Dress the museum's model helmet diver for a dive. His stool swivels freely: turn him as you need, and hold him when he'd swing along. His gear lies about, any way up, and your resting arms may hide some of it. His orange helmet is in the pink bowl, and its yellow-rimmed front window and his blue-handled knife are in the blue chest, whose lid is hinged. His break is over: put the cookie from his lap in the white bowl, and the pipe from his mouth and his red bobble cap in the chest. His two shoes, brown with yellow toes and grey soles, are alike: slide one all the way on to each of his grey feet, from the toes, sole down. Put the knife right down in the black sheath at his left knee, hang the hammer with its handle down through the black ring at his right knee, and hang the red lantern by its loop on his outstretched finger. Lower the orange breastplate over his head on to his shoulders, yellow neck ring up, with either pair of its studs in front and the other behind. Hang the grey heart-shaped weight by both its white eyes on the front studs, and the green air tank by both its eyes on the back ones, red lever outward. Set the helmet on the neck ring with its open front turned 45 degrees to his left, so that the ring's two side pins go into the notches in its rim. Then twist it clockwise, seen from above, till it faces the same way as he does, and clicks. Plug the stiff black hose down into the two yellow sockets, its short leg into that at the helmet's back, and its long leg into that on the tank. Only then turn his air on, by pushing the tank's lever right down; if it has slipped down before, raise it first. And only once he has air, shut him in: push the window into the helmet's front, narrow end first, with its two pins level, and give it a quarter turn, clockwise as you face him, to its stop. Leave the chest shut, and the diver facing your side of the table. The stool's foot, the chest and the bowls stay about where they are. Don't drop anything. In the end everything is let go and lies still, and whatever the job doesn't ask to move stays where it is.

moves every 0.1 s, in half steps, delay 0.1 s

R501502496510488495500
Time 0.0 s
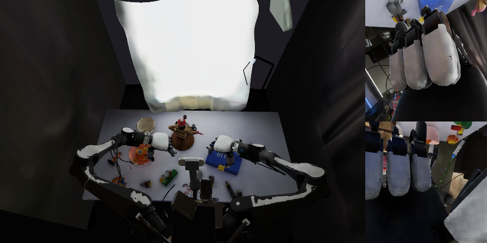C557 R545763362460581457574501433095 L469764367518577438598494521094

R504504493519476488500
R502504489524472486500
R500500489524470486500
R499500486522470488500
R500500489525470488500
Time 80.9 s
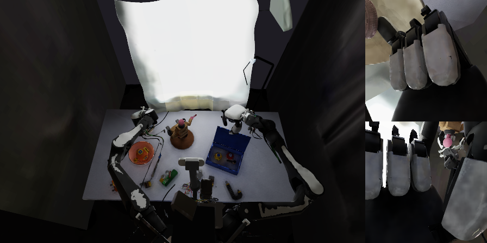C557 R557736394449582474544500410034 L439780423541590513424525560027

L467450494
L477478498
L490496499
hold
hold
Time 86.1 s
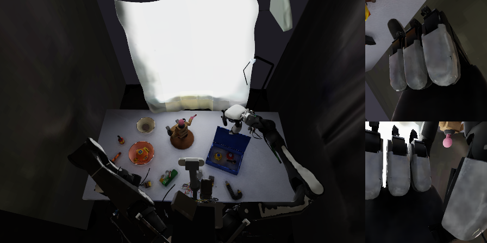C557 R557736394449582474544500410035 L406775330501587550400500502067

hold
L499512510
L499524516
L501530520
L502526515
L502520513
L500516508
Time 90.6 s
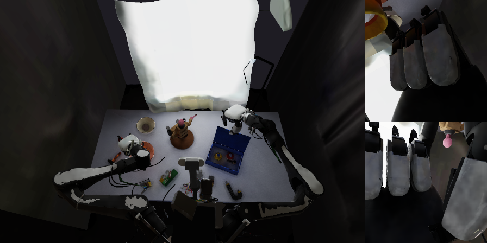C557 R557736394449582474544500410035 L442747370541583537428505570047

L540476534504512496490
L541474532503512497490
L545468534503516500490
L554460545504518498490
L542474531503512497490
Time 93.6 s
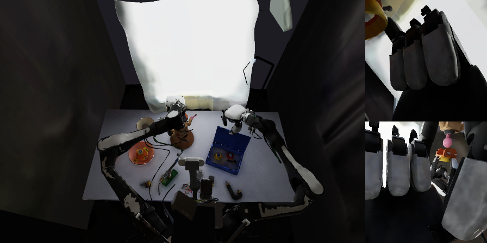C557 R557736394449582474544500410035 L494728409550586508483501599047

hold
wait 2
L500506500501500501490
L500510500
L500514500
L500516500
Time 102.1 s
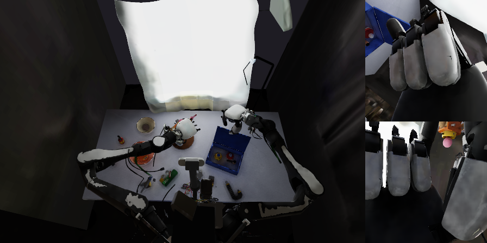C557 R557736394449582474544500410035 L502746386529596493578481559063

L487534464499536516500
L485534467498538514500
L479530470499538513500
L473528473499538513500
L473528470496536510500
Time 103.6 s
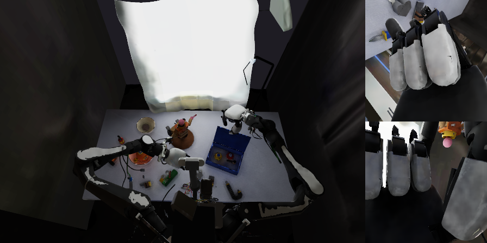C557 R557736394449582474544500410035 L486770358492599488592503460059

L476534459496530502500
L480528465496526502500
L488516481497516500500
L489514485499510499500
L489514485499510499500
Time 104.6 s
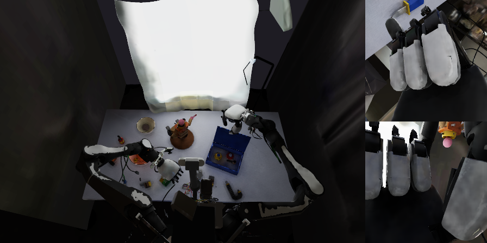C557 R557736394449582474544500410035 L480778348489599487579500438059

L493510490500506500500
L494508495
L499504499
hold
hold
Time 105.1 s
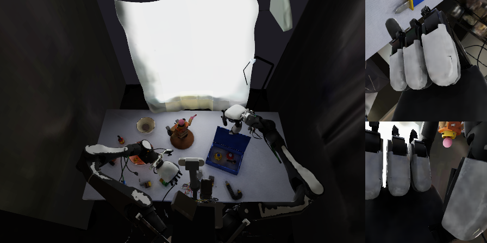C557 R557736394449582474544500410035 L479779346489599487577500436059

hold
L496518499
L494530497
L494534495
L497528494
L498520496
L499518499
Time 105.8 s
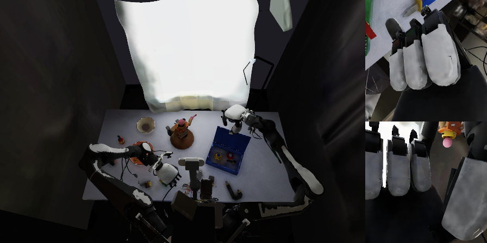C557 R557736394449582474544500410035 L478785345488599488576501435059

L500516500
L499516499
L499516499
L499516499
L500510500
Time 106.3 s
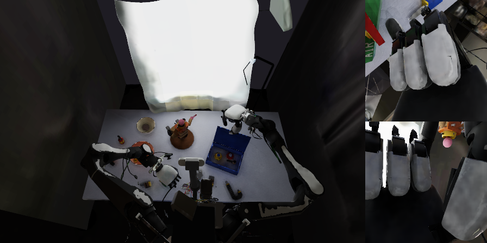C557 R557736394449582474544500410035 L477789345488599488576501435059

L500504500
L500502500499500499460
L500502500500500500460
L499500501500500500460
L501500501500500500472
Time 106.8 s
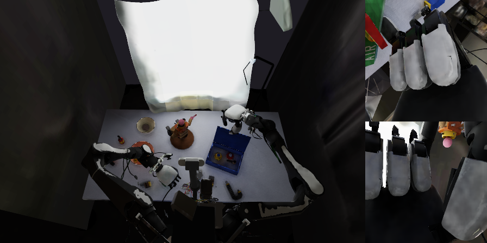C557 R557736394449582474544500410035 L477790345489599487576500435032

L501500501500500500472
L500500500500500500472
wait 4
L500480500
L500460500
L501432499
L497412503
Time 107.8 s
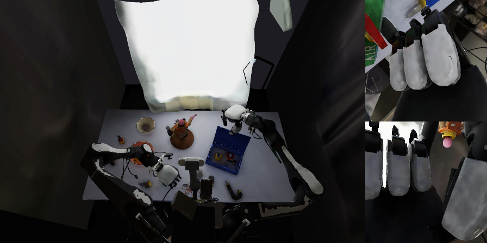C557 R557736394449582474544500410035 L478784344488598486576500435032

L510432531514500497490
L523462557524498495490
L527484563525496496490
L531490561524494495490
L534492564527494495490
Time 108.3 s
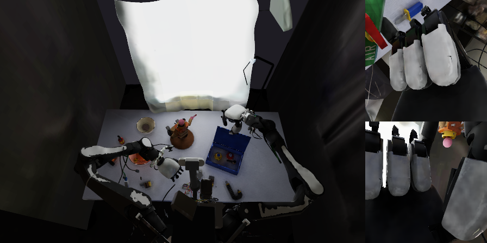C557 R557736394449582474544500410035 L481775353490600499577507437032

L532492562527496495490
L534494564531494496490
L537498566537492496490
L524500544524496498490
L518506525523496499490
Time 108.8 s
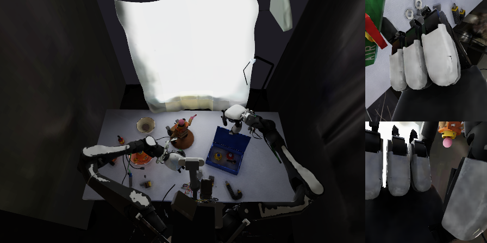C557 R557736394449582474544500410035 L488774369492597524581520445032

L515512525531494502490
L509516519538490503490
L506516508538490503490
L500504497534486501490
L497492492531480502490
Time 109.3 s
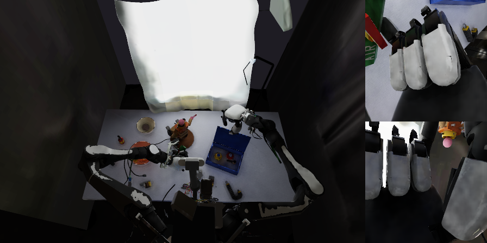C557 R557736394449582474544500410035 L491776375489584553584537459032

L487478493527474506490
L477472495522468509490
L471468493516472518490
L463472487509474525490
L456498465487474534490
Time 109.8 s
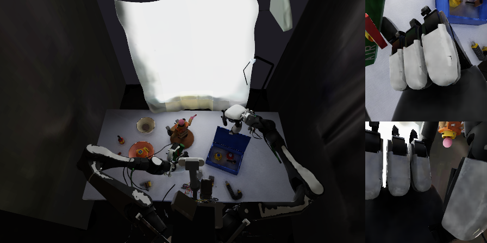C557 R557736394449582474544500410035 L489770374475571566586548482032

L456508451479480543490
L468522443472492545490
L482530440469504545490
L502532456472512539490
L518528478479516535490
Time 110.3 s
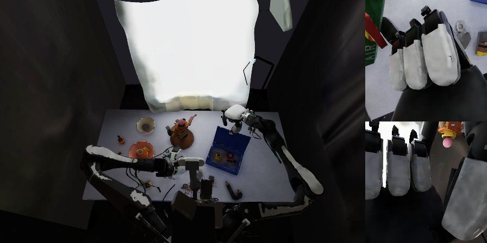C557 R557736394449582474544500410035 L481774365447565554565572476032

L527524512489516533490
L532522530496516534490
L543514548504514537490
L550508557510514536490
L560498561515510533490
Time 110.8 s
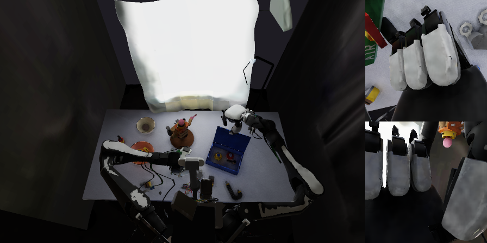C557 R557736394449582474544500410035 L486778373436548560537588469032

L560490561518506530490
L550490540514506521490
L550482538515504519490
L550474540518500522490
L541474538518498519490
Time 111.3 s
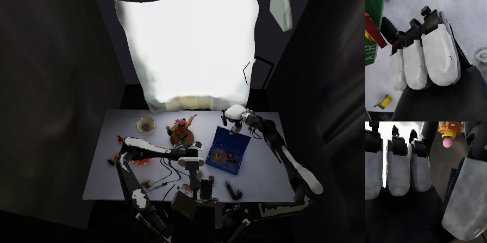C557 R557736394449582474544500410035 L495775385429525566516597481032

L554464530521498519490
L558454532525496523490
L552452538525498520490
L538458535520498513490
L518478519512498508490
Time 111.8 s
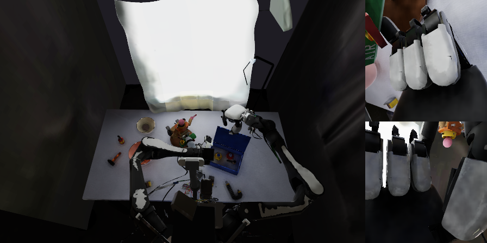C557 R557736394449582474544500410035 L505767393425504566503600497032

L506490508504498504490
L500496503
L499496501
L497496503
L497496503
L500496503
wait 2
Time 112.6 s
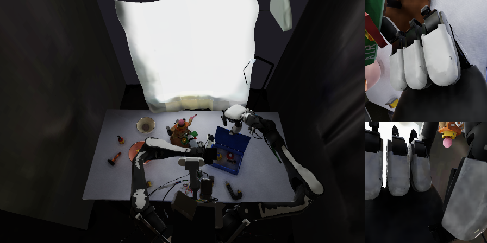C557 R557736394449582474544500410035 L506765394424500565500600500032

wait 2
L497498503499502501490
L496496504499504501490
L495496506
L492498506
L492500506
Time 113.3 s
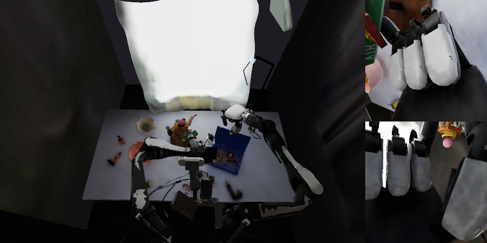C557 R557736394449582474544500410035 L506764395426500567499600499032

L495500506
L495500506
L495502506
L495502506
L495502506
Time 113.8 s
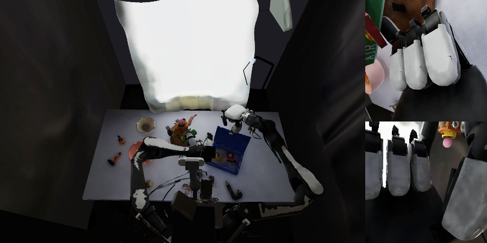C557 R557736394449582474544500410035 L505764397426500567499600499032

L495502506
L492500506
L489502509
L489504512
L491506510
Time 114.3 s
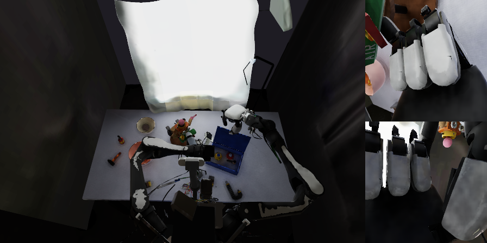C557 R557736394449582474544500410035 L504764398426500567500600499032

L490510507
L493508505
L496506502
L497504500
hold
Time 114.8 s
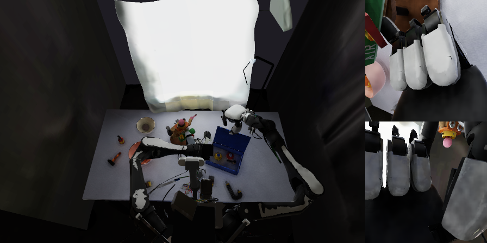C557 R557736394449582474544500410035 L503765399426500567500600499032

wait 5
L500500500500500500526
L500500500500500500526
L500500500500500500522
L500502497499500501512
L500502497499500501508
L501500499500500500506
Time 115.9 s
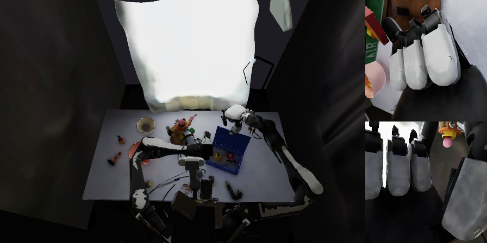C557 R557736394449582474544500410035 L502765400426500567499600500046

L503500500500500500505
L501500499500500500505
L500500500500500500505
L511500491
L520500481
L527500476
L532502478
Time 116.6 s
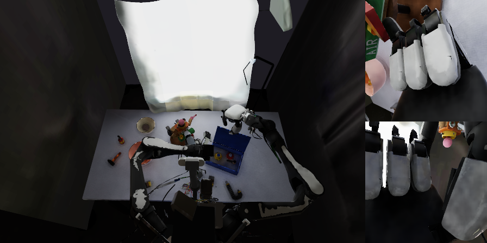C557 R557736394449582474544500410035 L503765398425499566498600500048

L527502479
L521500484
L517500488
L515500489
L514498488
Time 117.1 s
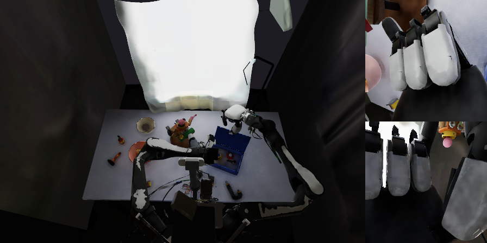C557 R557736394449582474544500410035 L508765394425499567499600500048

L514498488
L512498492
L510500495
L504498498
hold
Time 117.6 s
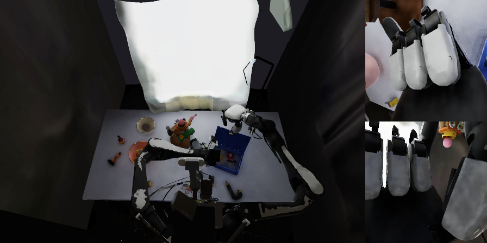C557 R557736394449582474544500410035 L510765393426499567499600500048

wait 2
L495500490494494486500
L489502479486488474500
L491496475482486467500
L484490479483482468500
L485478484486480468495
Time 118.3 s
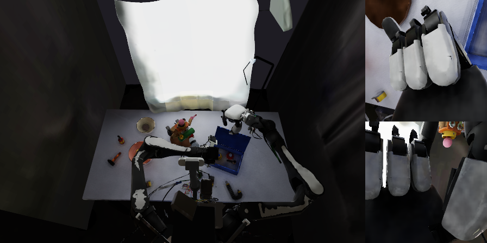C557 R557736394449582474544500410035 L509765387421521558518598490048

L489472485486480468495
L495456493489480468489
L496448502490476466491
L502442513493476466486
L506442520494476468490
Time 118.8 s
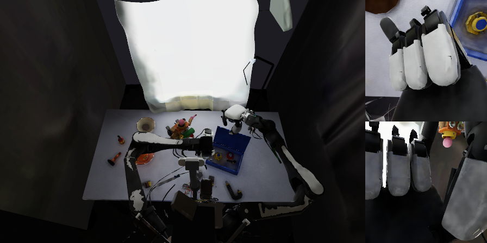C557 R557736394449582474544500410035 L509755385422547541546588487038

L515452531494476468487
L523460537493476466491
L529474551493474466487
L533486558493476466490
L531496567493476466487
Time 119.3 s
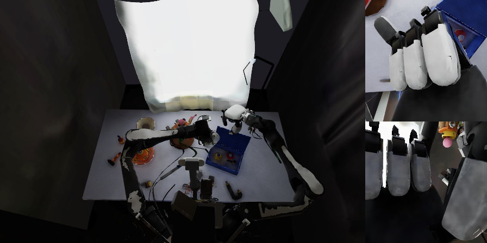C557 R557736394449582474544500410035 L516747395432570523571571494019

L528502570492476465492
L517506570490474466494
L507508569489474468500
R482514481504496493500 L493508561490476472500
R466530460508492486500 L484506550491478475500
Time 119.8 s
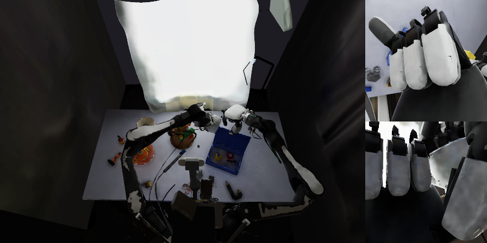C557 R557736394450583476544501410035 L520747410451587506587549505007

R455536448508486483500 L479508540492482479500
R455538442506484484506 L476512535492484482500
R458536442511486485506 L470516535494484483500
R461536442509486487505 L473516532494484486500
R464538439509482487508 L481532521497490492500
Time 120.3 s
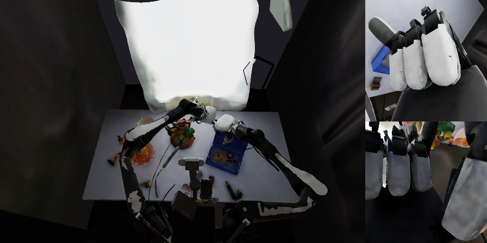C557 R547744383462590477553501415036 L517749417464593497592536512007

R466540439511480485508 L489546509
R471540440509482487508 L494554497
R473540437509478490510 L493542502
R476542434509476490509 L491526513
R479538440507480493508 L491516516
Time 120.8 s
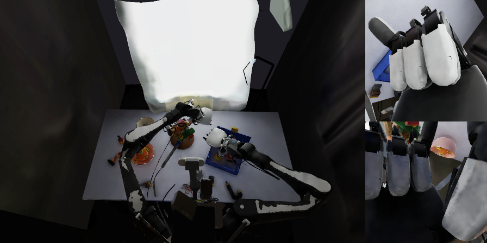C557 R540753370476595481567502425041 L514758420466594495593534514007

R485536437505476494510 L484510523499490499500
R489536435507470493509 L476506529497484500500
R497528451507474493508 L477504525500486500500
R501526449507474493509 L470504527501484501500
R500526441505470494508 L462504530501480501500
